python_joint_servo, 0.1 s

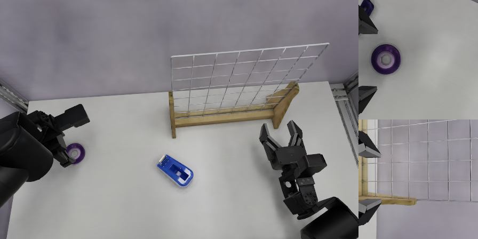R joints 34 -33 10 -117 -22 -14 -23, 380 -273 139, 100 0 -9, 0 -100 0, 70. L joints -35 62 -52 -109 -11 61 -70, 403 355 65, 2 -3 -100, -92 -39 0, 85. Camera 161 35 816, 37 -4 -93, -12 -99 0
right.servo_j([0.591, -0.581, 0.174, -2.038, -0.388, -0.248, -0.403])
right.gripper.move(0.070)
left.servo_j([-0.615, 1.076, -0.911, -1.899, -0.186, 1.072, -1.220])
left.gripper.move(0.085)

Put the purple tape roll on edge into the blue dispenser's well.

left.servo_j([-0.615, 1.033, -0.938, -1.843, -0.208, 1.059, -1.201])
